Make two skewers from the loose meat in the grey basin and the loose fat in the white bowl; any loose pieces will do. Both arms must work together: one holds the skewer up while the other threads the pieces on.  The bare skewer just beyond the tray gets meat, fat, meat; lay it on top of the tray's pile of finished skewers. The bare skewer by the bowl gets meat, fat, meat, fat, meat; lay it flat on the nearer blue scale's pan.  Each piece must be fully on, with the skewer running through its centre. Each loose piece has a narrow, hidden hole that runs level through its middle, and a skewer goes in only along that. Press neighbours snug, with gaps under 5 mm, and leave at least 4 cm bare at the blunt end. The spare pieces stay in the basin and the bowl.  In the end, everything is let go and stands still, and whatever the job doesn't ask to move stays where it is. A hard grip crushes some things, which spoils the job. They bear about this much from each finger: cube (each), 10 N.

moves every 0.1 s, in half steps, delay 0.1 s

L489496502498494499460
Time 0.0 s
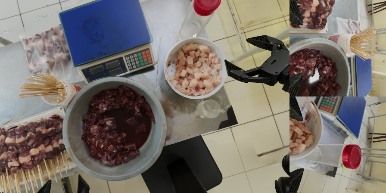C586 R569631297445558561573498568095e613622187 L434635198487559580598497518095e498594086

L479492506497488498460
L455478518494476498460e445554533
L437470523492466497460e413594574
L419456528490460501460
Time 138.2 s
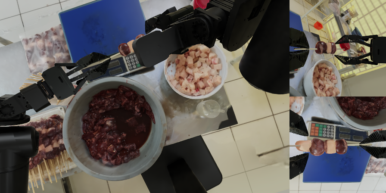C586 R504614298460588525462459583039e606552273 L474613284577535553538542418003e425594163

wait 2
R503496499
R505490496
R512476489
R518464483
R515474467497498501500
R513492451493496500500
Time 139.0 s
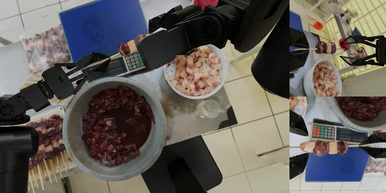C586 R506610295460588525462459583039e607551272 L474613284577535553538542418003e425594163

R500532431489496498500e493508503
R488562420487496498500e477524506
R463582422483492496500
R448592434481492497500
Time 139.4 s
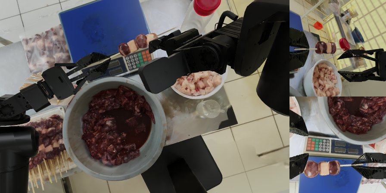C586 R505617282460590517460466585039e604553273 L474613284577535553538542418003e425594163

R434596440474494495500
R429598444473494494500
R430596439472494496500e428534500
R440598431470494495500e434536495
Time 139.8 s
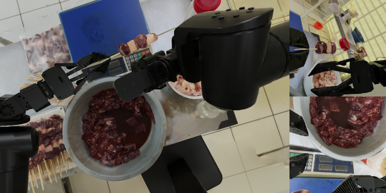C586 R491635270461592500455481587039e591563274 L474613284577535553538542418003e425594163

R454596443477496495500
R463598444481496497500
R475594450483496496500
R485590461488498497500
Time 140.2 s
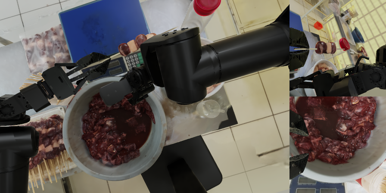C586 R481654260463591484452496588039e581572272 L474613284577535553538542418003e425594163

R490564472492498497500
R497546479
R498520489
R502508494
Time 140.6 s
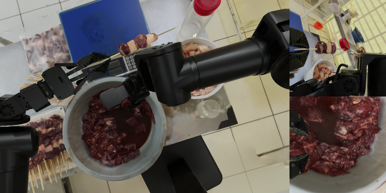C586 R479665255464591480451500587039e577578270 L474613284577535553538542418003e425594163

hold
hold
R498510496
R493516496
R489532491
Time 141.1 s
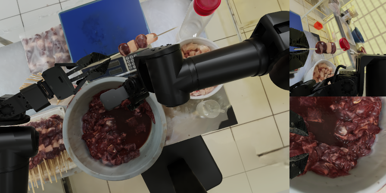C586 R478667255464591480451500587039e576579269 L474613284577535553538542418003e425594163

R485542490
R487546487
R487544487
R489536488498500499495
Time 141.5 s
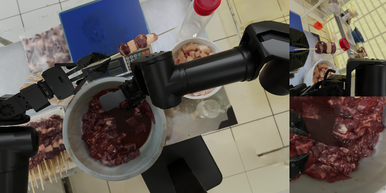C586 R475674253464591480451500587039e573582267 L474613284577535553538542418003e425594163

R492528490498500499495
R494518494500500500494
R498512496500500500494
R499506497500500500494
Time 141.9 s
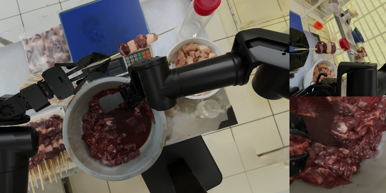C586 R473679252464591479452501587034e570585265 L474613284577535553538542418003e425594163

R501502498500500500494
R501500498500500500494
R501500498500500500494
R501500498500500500494
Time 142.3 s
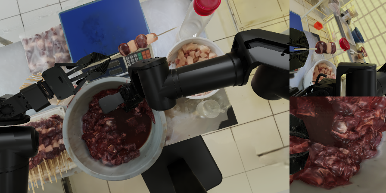C586 R473679252464591480452501588027e570585265 L474613284577535553538542418003e425594163

hold
hold
hold
R500496500500500500507
R500492500
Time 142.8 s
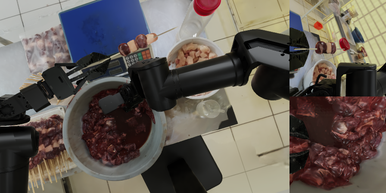C586 R473679252464591480451501587025e570585265 L474613284577535553538542418003e425594163

R501474503
R500456507
R497430515502502504500
R501414517
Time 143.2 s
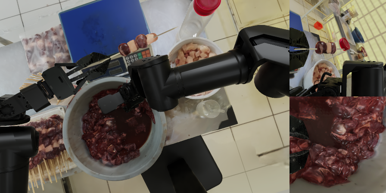C586 R474674252465591480452501588025e571582267 L474613284577535553538542418003e425594163

R499398523504502505500
R502390526506502506500
R516396534507502507500
R530408542507502507500
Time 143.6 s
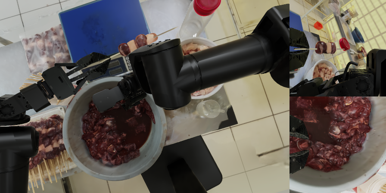C586 R476655255462591482453498588025e577574271 L474613284577535553538542418003e425594163

R558428553509502508500
R579440562511502509500
R599452571512504508500
R604458574513504506500e628448489
